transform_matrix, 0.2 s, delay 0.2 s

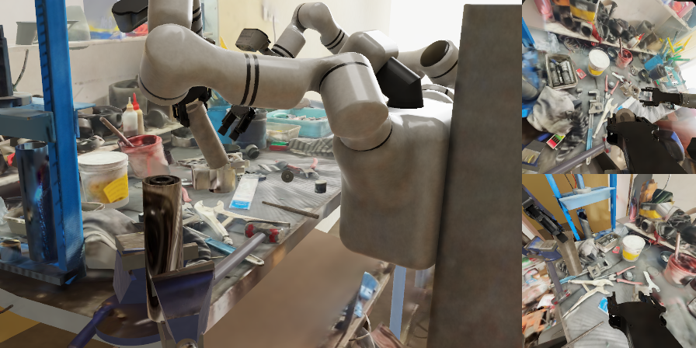R 408 -19 158, 29 56 -78, 87 -49 -3, 61. L 334 180 241, 31 -43 -85, -9 -90 42, 47. Camera -332 928 429, 54 -79 -30, -82 -57 0
right matrix: 0.396 0.872 0.289 0.408 0.671 -0.489 0.557 -0.019 0.627 -0.026 -0.779 0.158; gripper: 0.061
left matrix: 0.947 -0.088 0.307 0.334 0.055 -0.901 -0.429 0.180 0.315 0.424 -0.849 0.241; gripper: 0.047

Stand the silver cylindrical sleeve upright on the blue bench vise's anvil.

right matrix: 0.456 0.843 0.285 0.429 0.696 -0.538 0.476 -0.027 0.555 -0.019 -0.832 0.149; gripper: 0.062
left matrix: 0.933 -0.120 0.338 0.305 0.001 -0.942 -0.337 0.229 0.359 0.315 -0.879 0.242; gripper: 0.002
